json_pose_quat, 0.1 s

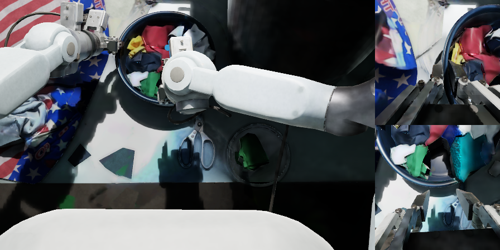R 464 18 130, 21 10 -97, 12 -99 -8, 47. L 628 166 89, 44 -33 -84, -21 -94 26, 11. Camera 87 -10 1174, 29 0 -96, 1 -100 0
{"right": {"position": [0.464, 0.018, 0.130], "rotation": [0.045, -0.991, -0.055, -0.109], "gripper": 0.047}, "left": {"position": [0.628, 0.166, 0.089], "rotation": [0.154, 0.955, -0.073, 0.241], "gripper": 0.011}}

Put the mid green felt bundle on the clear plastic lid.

{"right": {"position": [0.486, 0.042, 0.131], "rotation": [0.049, -0.992, -0.038, -0.109], "gripper": 0.046}, "left": {"rotation": [0.154, 0.955, -0.073, 0.242], "gripper": 0.000}}
